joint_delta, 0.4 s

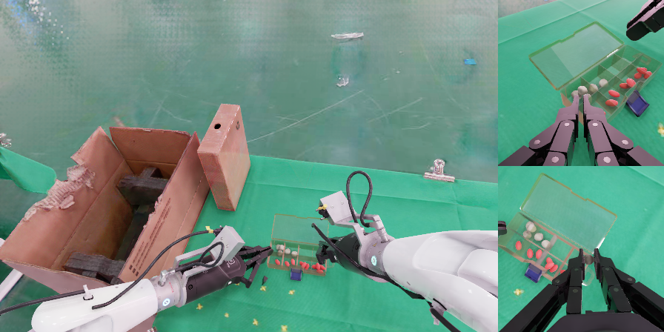R joints 82 -76 -83 63 -130 -43 112, 566 7 59, 46 32 -83, 56 -83 -1, 13. L joints -46 64 20 -34 64 45 21, 533 141 40, 64 -57 -52, -66 -75 0, 4. Camera 227 28 725, 62 24 -75, 22 -97 -12

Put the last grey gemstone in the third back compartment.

R486463488465505541457487 L501499506498506496494499
